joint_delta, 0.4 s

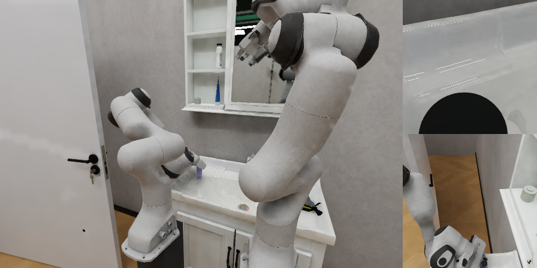R joints 52 -17 -31 -93 33 97 -21, 448 25 686, 2 70 -71, 100 -3 0, 66. L joints -109 -57 129 -145 4 210 110, 520 284 38, 66 -29 -69, -40 -91 0, 60. Camera -506 -207 567, 88 40 -26, 42 -91 0

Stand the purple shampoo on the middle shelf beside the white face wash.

R500500500500500500500499 L503498497500502500501501
